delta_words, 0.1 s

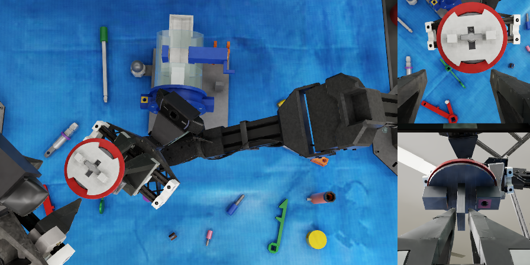R -106 504 58, -24 -94 -22, -77 5 64, 7. L -148 435 32, 37 82 43, 73 2 -68, 52. Camera 809, 2 98 21, 100 -2 0

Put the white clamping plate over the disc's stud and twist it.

R left 2 down 2 away 3 tipaway 0 close 7 L left 21 up 21 near 7 tipaway 1 cw 6 open 1
